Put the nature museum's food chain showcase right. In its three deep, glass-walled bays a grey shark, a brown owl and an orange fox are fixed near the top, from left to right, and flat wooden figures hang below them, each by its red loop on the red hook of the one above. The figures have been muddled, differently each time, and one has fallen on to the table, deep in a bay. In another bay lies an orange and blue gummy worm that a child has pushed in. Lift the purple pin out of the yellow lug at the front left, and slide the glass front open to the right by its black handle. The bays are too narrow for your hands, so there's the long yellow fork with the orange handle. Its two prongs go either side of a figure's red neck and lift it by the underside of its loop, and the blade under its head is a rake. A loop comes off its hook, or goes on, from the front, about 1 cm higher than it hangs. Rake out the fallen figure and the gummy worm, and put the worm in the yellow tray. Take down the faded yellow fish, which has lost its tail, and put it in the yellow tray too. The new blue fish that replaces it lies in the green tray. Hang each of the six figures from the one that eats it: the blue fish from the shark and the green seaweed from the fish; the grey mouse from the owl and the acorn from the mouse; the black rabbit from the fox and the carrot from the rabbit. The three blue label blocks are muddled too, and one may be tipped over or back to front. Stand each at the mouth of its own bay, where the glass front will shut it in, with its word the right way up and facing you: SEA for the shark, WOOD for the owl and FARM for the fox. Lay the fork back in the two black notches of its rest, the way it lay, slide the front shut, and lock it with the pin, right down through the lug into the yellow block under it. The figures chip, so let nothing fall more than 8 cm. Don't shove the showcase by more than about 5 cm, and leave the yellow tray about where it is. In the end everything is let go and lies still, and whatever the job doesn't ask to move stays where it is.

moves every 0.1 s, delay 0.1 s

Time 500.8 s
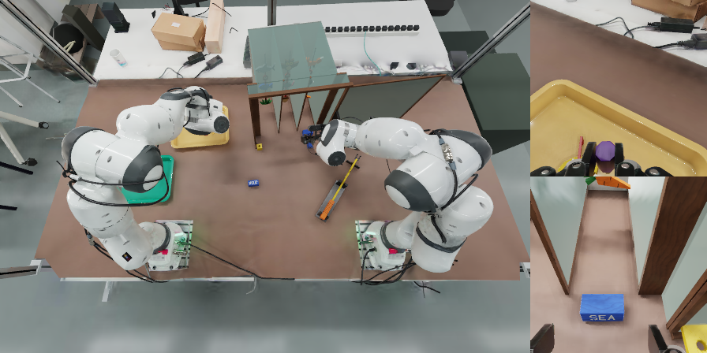C572 R558748391492570571599498513080e594615289 L407736416452563560578500562017e404615297

R494506518503499502500e505507518 L475502512500496498490
R495505515503499501500e508505518 L480502511500497498490
R496506514 L489502509
R499504513 L497502506
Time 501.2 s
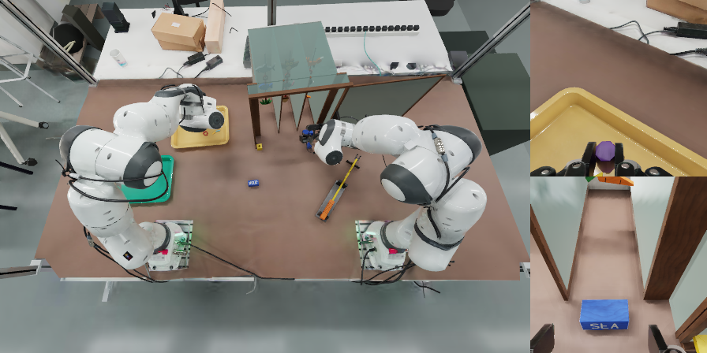C572 R557752394491569572599499513080e594617294 L400736418449564558575500566017e403615298

R499503512 L501502504
R497503511e511503515 L503502504
R496503511502497500500e513502516 L503502503
R498503511 L503502503
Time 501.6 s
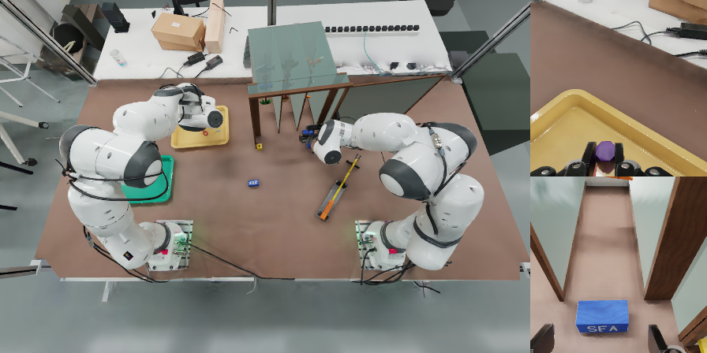C572 R556754395491569572599499513080e595619297 L399736419449564558575500566017e403616298

R501502512 L502502503
R500499511 L501501502
R497497508502497500500e510500508
R496495507502497500500e510499507
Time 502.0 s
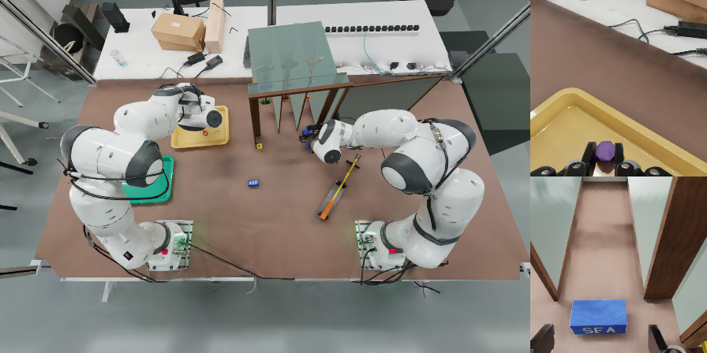C572 R557757396491570571599500512080e598620301 L400737420450564558576499566017e403616299

R497494506502497500500 L502499499
R500492507502498500500
R499491507503498499500
R498492505502498500500
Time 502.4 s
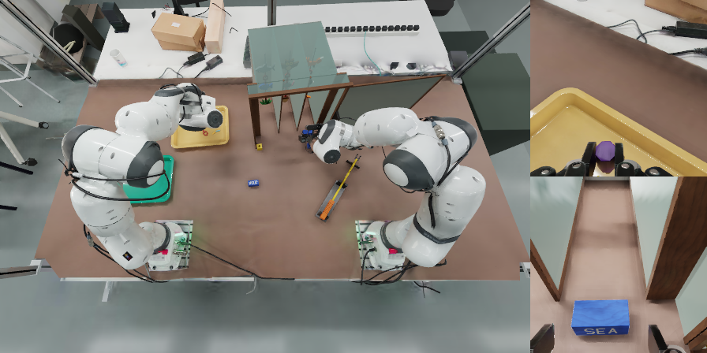C572 R557757397491570571599500513080e599620302 L400737419450564558576499565017e404616299

R498493502 L498500500
R499495500
R501496499
R501496499
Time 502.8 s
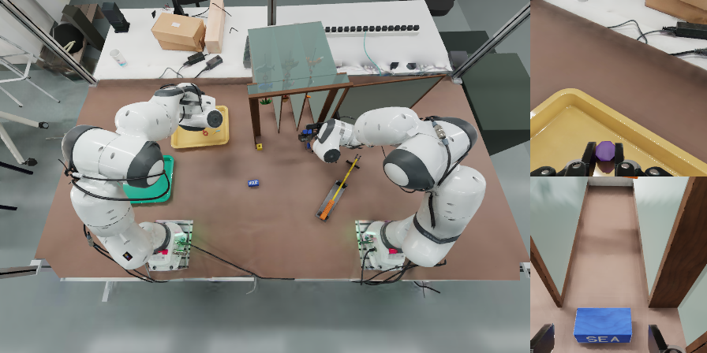C572 R556756398490569572599499515080e599620302 L400736420450564558576499565017e404616299

R501496498
R501497498
R501498497
R501500497
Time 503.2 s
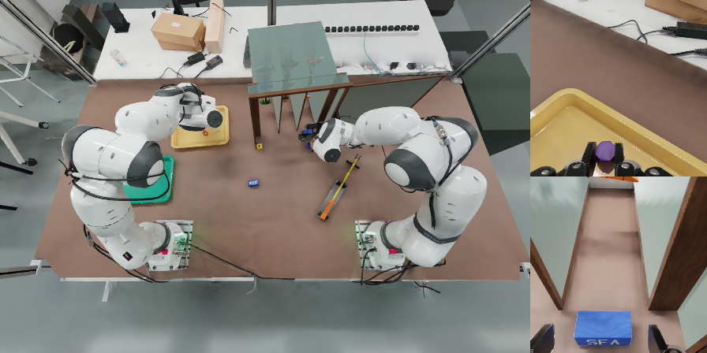C572 R556755399490568572599499515080e599620302 L400736420450564558576499565017e404616299

R502501497
R502501497
R502501497
R502500498
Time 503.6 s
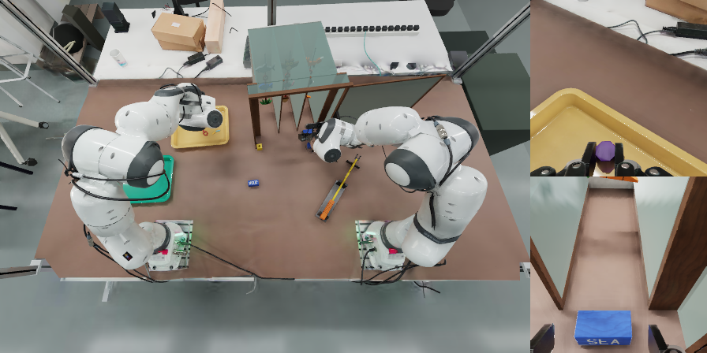C572 R556755399490568572599500515080e599620302 L400736420450564558576499565017e404616299

hold
hold
hold
hold
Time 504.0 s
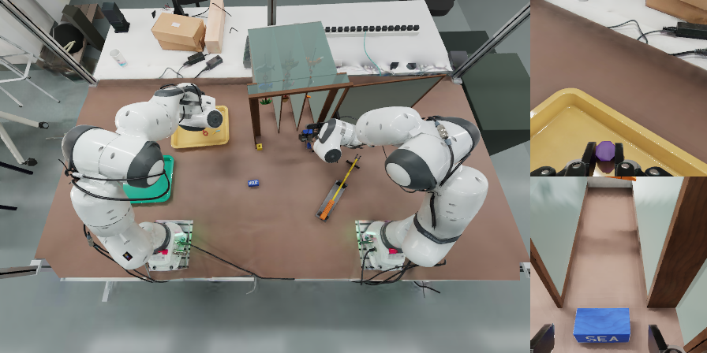C572 R556755398490569572599500514080e600619302 L400737420450564558576499566017e404616299

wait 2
R500502501
R499503501
R499507503500499499500
R498511505e505507513
R498515507e506510516
R499517509
R500518510500499497500
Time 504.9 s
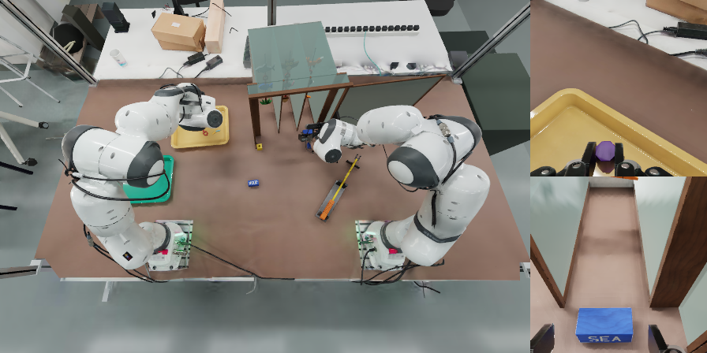C572 R556756398489568572599501514080e601619303 L400737420450564558575499566017e404616299

R498519510500499496500
R495520511500499496500e499516518
R493521512500499497500e500518520
R494521513500499497500
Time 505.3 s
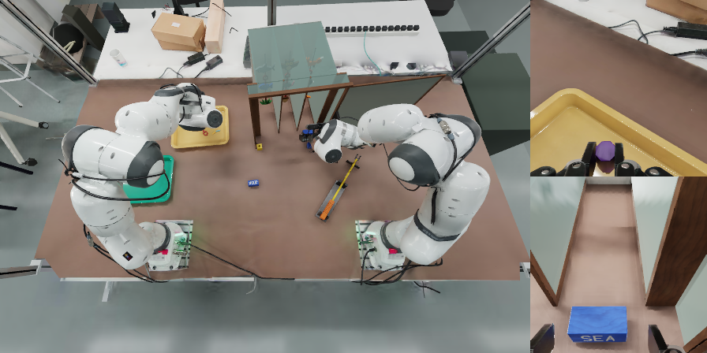C572 R557758399489568572599500515080e603620305 L400737420450564558575499566017e403616299

R496519512
R496516511
R494514510
R493512509
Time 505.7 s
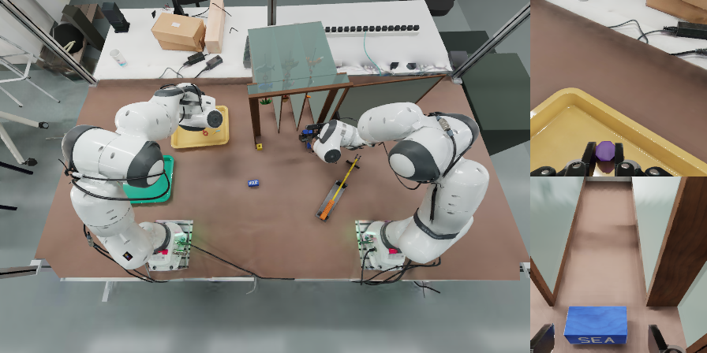C572 R557760400489569572599500515080e604622308 L400737419450564558575499566017e403616299

R494512509
R496512507
R498510505
R499507503
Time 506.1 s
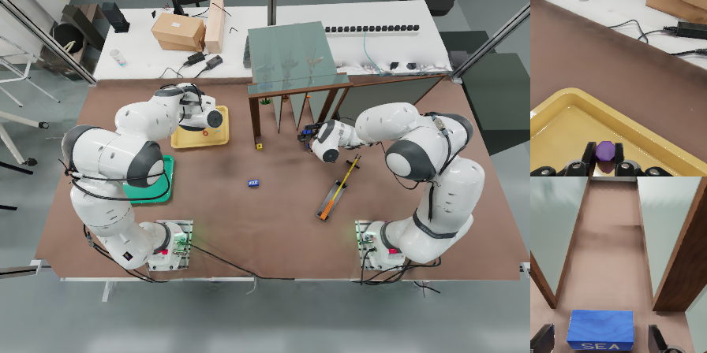C572 R555762401489568572599498516080e603624309 L400737419450564558575499566017e403616299

R500502501
R501498500
R501496499
R502496498
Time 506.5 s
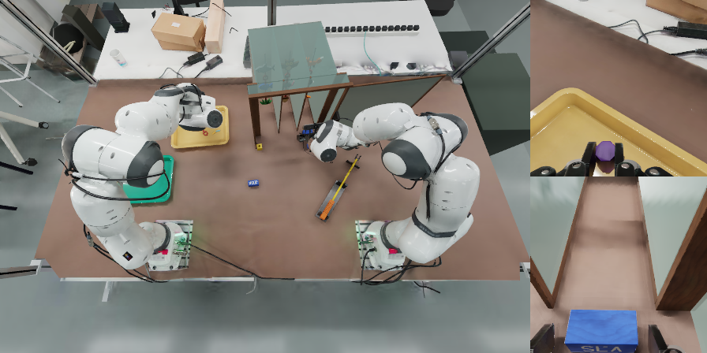C572 R555764402490569572599498515080e602625310 L400737419450564558575499566017e403616299

R501496498
R501496498
R501496498
R501496498
R501496498
R501496498
R502497497
R502499497
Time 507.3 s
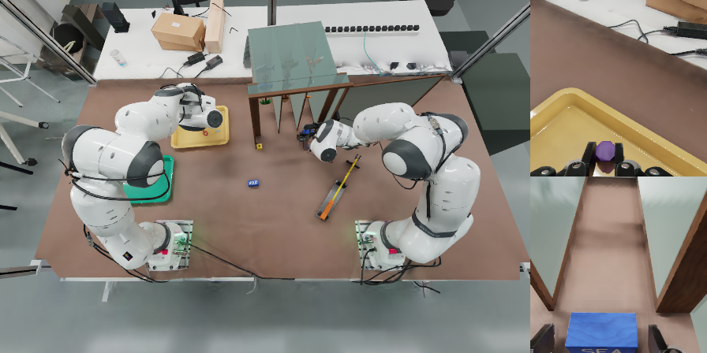C572 R555763403490569572599498515080e602625310 L400737419450564558575499566017e403616299

R502500496
R502500497
R501500498
hold
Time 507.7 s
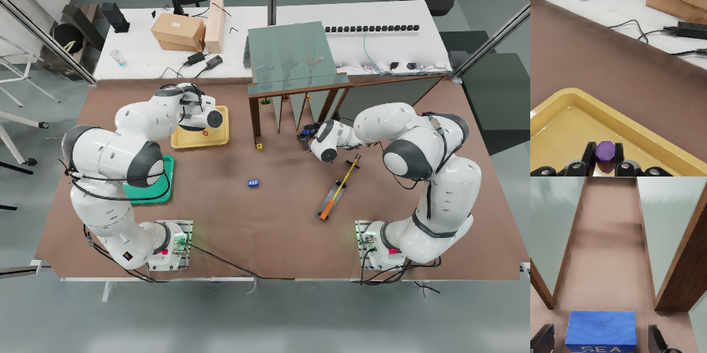C572 R555763402490569572599498515080e602625310 L400737419450564558575499566017e403616299

hold
hold
hold
R500500500500500500460
R500500500500500500460
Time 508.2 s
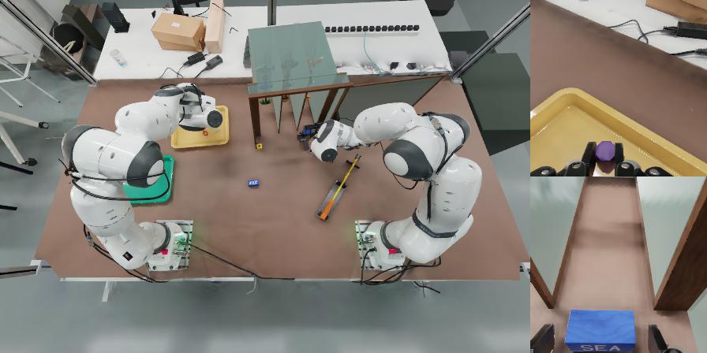C572 R555763402491569572599498515079e602625310 L400737419450564558575499566017e403616299

R500500500500500500460
R500500500500500500460
R501501500500500500460
R501501500500500500460
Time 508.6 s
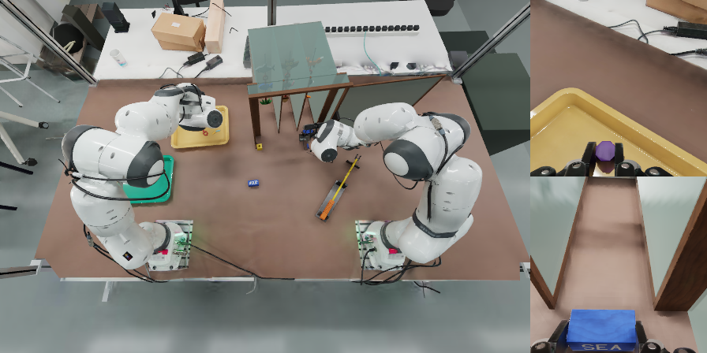C572 R555762402490569572599498515056e602624310 L400737419450564558575499566017e403616299

R500501500500500500460
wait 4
R500495501
R500489501
R499475499501500501490
R497462496
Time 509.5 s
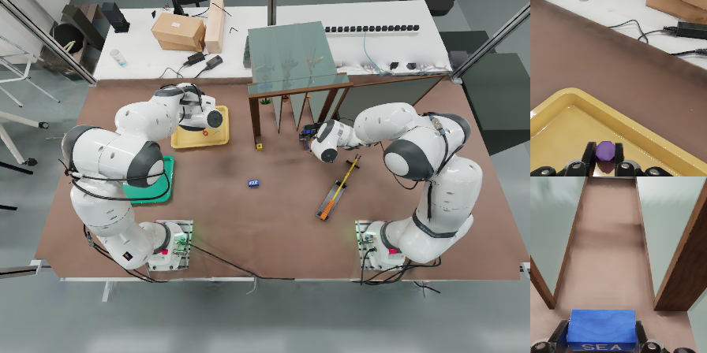C572 R555761402490569572599498515056e603623308 L400737419450564558575499566017e403616299

R489461485
R481464475501500501490e508475475
R478473471e504479476
R472482467
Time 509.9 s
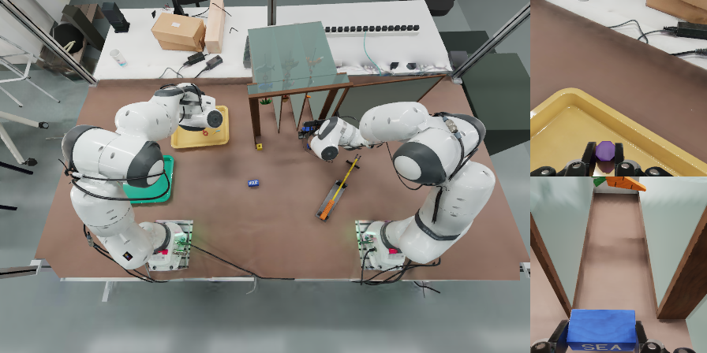C572 R550751397489569572599500515056e604618304 L400737419450564558575499566017e403616299

R470487468
R467489468
R475491477
R472491481
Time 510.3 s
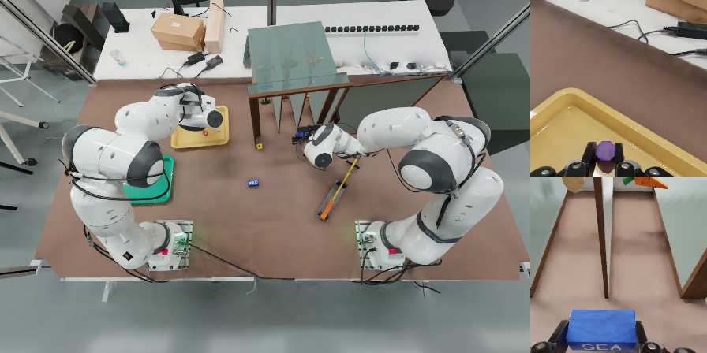C572 R542749389489569572599500515056e604615299 L400737419450564558575499566017e403616299

R469491483
R462491483
R469492488
R463494497
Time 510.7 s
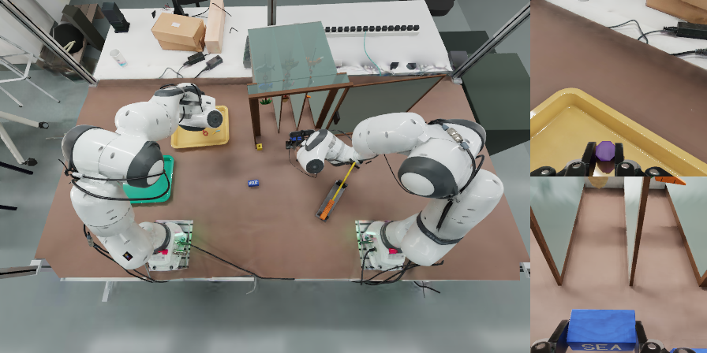C572 R532748381490569572599499515056e601615296 L400737420450564558575499566017e403616299

R458496506
R450499511
R457503512
R456511518
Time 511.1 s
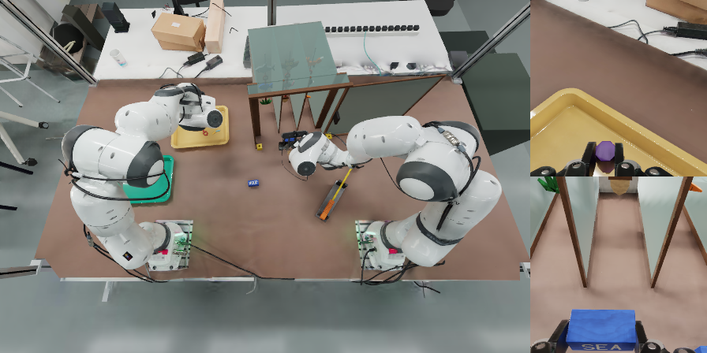C572 R525745380490568572599499515056e598616295 L400737420450564558575499566017e403616299

R455516524
R450518530e467538518
R456516526e470534515
R455520528
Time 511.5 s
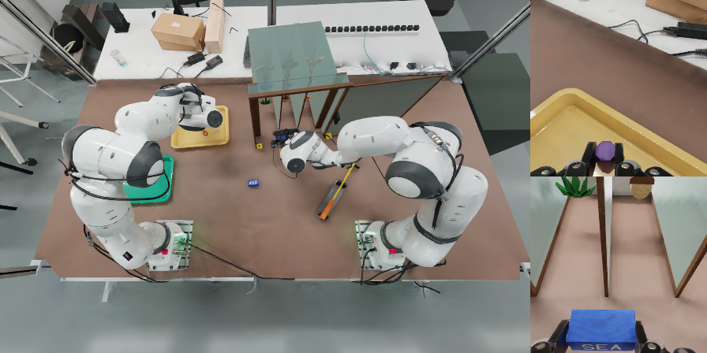C572 R515746384490569572599499515056e594620298 L400737420450564558575499566017e403616299

R458522529
R460522530
R468519526
R475523519
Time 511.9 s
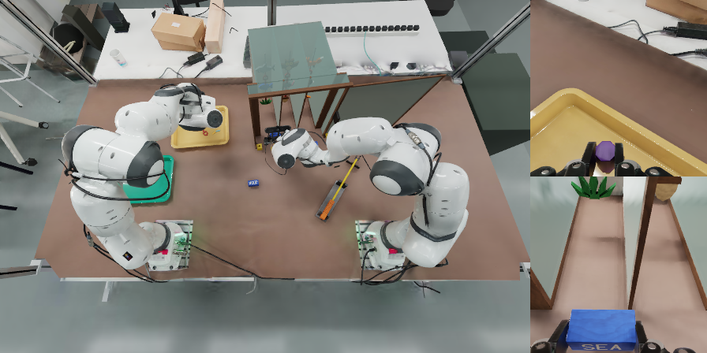C572 R507749390490569572599499515056e589628302 L400737420450564558575499566017e403616299

R481524513
R485524510
R486522508
R486519508
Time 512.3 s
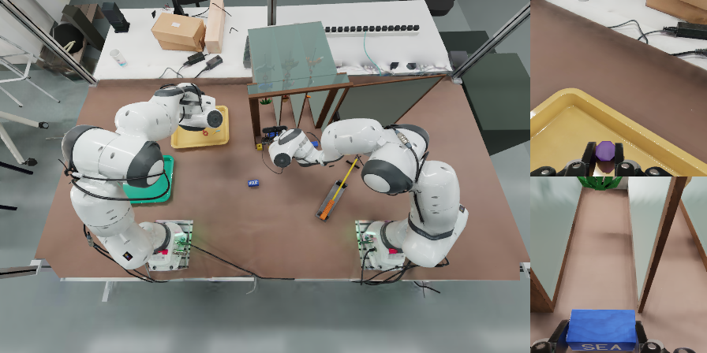C572 R504755392491569571599498515056e586633304 L400737420450564558575499566017e403616299

R487515508
R487514508502500502490
R487514508503500502490
R487515508503499502490
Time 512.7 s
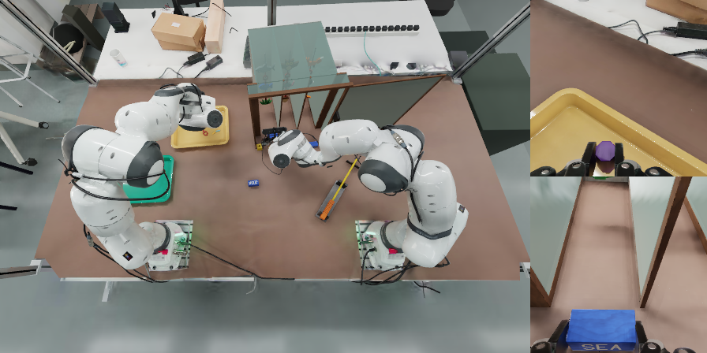C572 R504758392491570571599498515056e585635305 L400737420450564558575499566017e403616299

R487515508503499502490
R487512508503499502490
R486509508503499503490
R486507507503499503490
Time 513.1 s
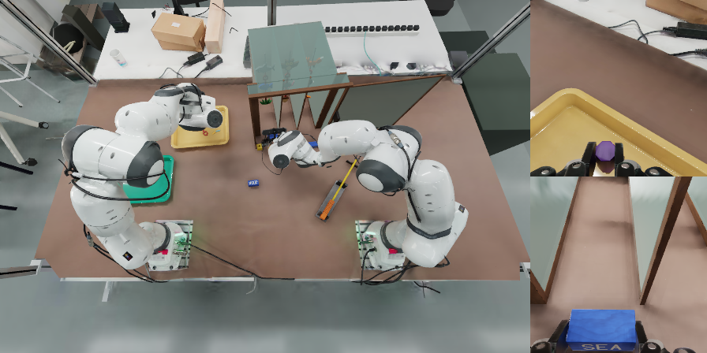C572 R504760392491570571599498514056e584637306 L400736420450564558575499566017e403616299

R486506507503499503490
R487506507503499503490
R488506506503499503490
R491505504
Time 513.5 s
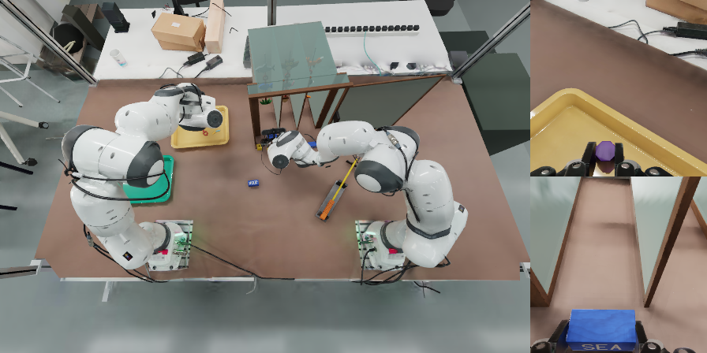C572 R503761393490569572599499515056e583638306 L400736420450564558575499566017e403616299

R494503503
R498500502
R500498501
R502498499
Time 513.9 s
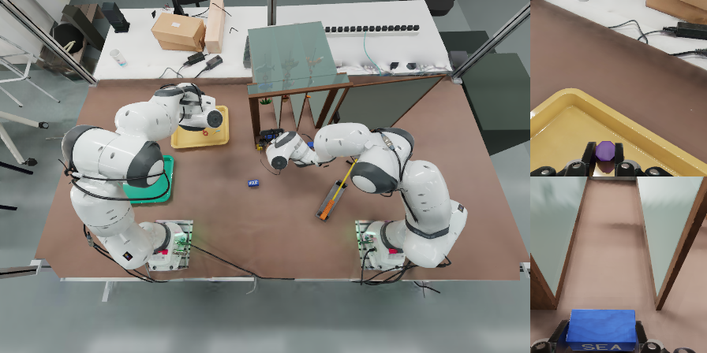C572 R500762394489568573599500515056e582640306 L400736420450564558575499566017e403616299

R502498499
R502498498
R502498498
R502498498
R502498498
R502498498
R502498498
R502498498
R502498498
R502498498
R502499498
R502499498
R502499498
R502499499
R502499499
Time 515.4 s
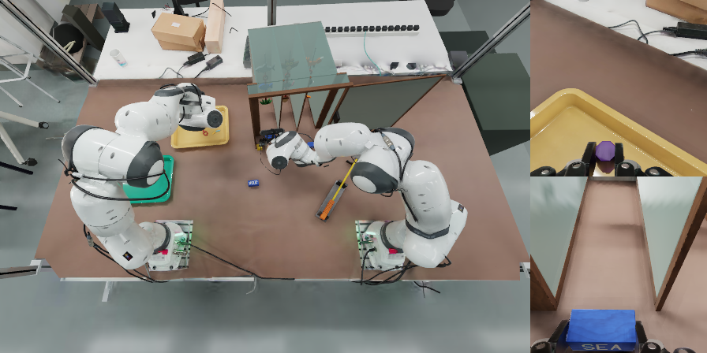C572 R500762394489568573599500515056e582640306 L400736420450564558575499566017e403616299

hold
hold
hold
hold
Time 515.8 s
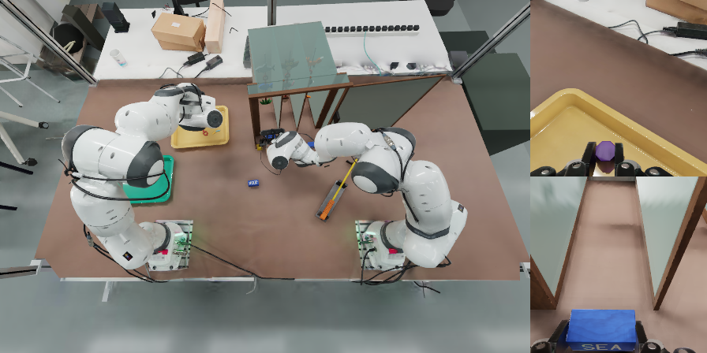C572 R501762394489568573599500515056e582639306 L400737420450564558575499566017e403616299

hold
R500501501500500500524
R499501500500500500524
R499501500500500500524
R499501500500500500516
